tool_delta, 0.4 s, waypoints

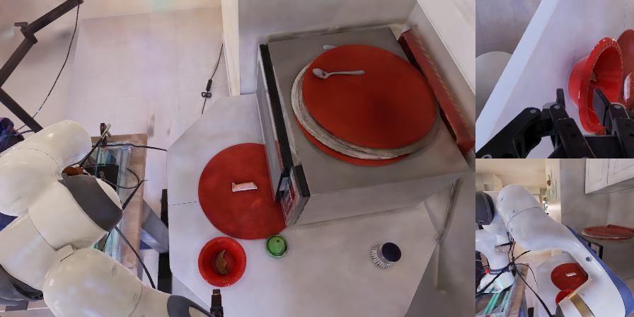R -70 965 43, -9 65 75, 0 -75 66, 35. Camera 1028, -1 89 46, 100 1 0

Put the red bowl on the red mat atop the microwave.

R481501493490496495501
